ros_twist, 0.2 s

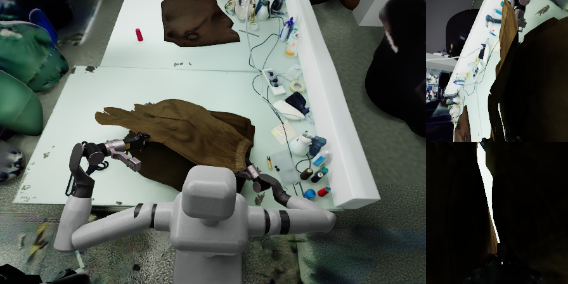R 450 -135 140, 86 51 -11, 31 -33 89, 0. L 350 291 393, 55 -67 -50, -54 17 -83, 17. Camera -149 -1 1288, 49 1 -87, 5 -100 2

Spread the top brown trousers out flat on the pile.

right_twist: {linear: {x: -0.143, y: -0.192, z: 0.004}, angular: {x: 0.33, y: 0.27, z: -0.10}}
right_gripper: {position: 0.000}
left_twist: {linear: {x: -0.022, y: 0.008, z: -0.062}, angular: {x: -0.02, y: -0.05, z: -0.01}}
left_gripper: {position: 0.000}
